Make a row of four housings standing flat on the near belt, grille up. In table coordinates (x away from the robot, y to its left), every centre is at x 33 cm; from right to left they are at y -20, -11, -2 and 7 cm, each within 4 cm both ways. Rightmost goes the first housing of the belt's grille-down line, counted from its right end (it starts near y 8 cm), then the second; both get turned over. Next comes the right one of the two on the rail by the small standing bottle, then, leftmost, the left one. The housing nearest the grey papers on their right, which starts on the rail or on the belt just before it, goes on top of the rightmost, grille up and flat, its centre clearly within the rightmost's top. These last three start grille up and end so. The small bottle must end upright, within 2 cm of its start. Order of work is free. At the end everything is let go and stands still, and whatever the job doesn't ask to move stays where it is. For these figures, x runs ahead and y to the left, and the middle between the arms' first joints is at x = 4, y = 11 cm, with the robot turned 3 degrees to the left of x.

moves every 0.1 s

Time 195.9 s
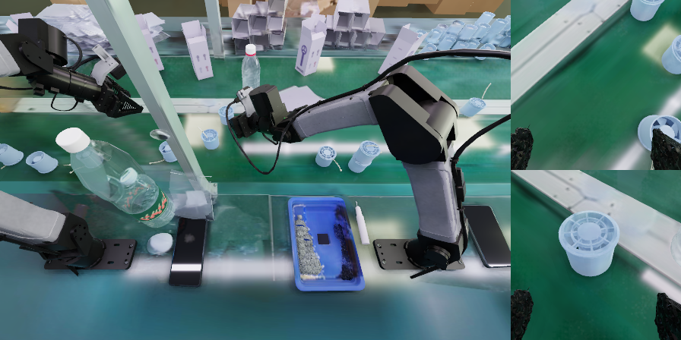C559 R486629378444551565576501565080 L414605368549575544568499427079

R489488512507498504500
R489488511507498504500
R490490509506498504500
R494493506504499503500
R497496504
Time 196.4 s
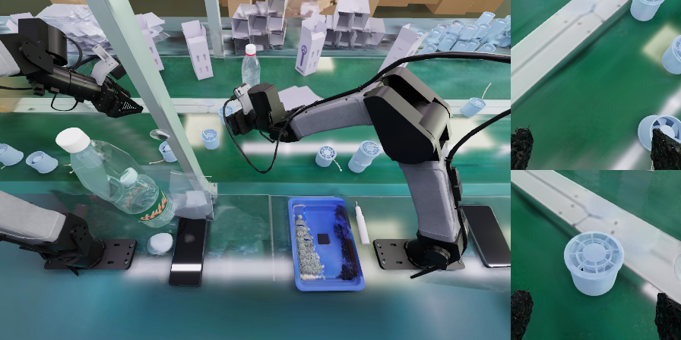C559 R483626380441545567574499567080 L414605368549575544568499427079

R499498502
hold
hold
hold
hold
R498504502499500499500
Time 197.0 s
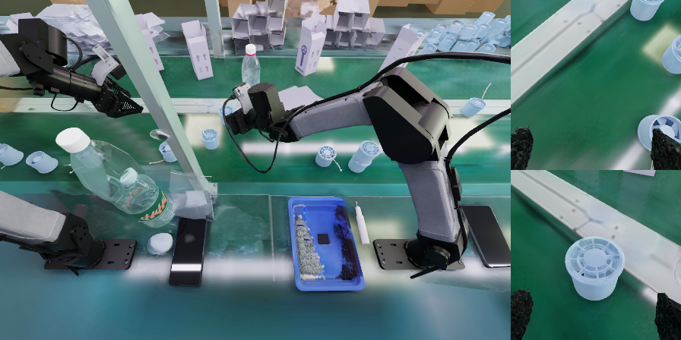C559 R482625381440544567574499567080 L414605368549575544568499427079

R495507505498500498500
R486516515
R481527522497500498500
R483536522496500496500
R489541518495500495500
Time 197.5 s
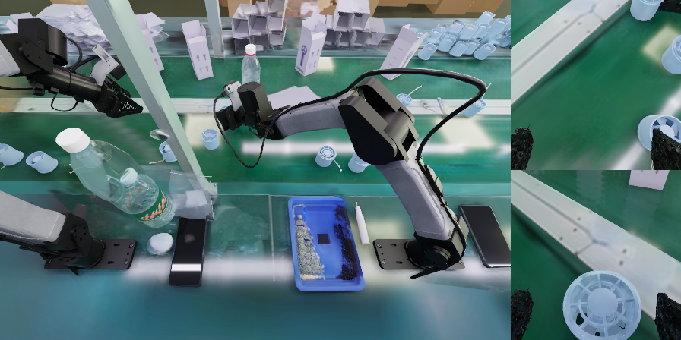C559 R473629388438540568574500567080 L414605368549575544568499427079

R496533513495501495500
R499523510496501496500
R502514505497501496500
R504510502497500496500
R506511500497500496500
